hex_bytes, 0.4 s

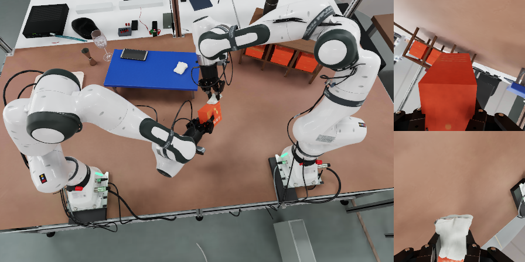R 64 908 613, 19 86 -48, 82 -40 -41, 37. L 32 937 524, 51 21 83, -81 43 39, 50. Camera 1136, -2 90 43, 100 2 0

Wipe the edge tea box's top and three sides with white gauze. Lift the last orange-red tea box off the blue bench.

5E57FD7E78237EB805FFD8018047FC800800800E1A
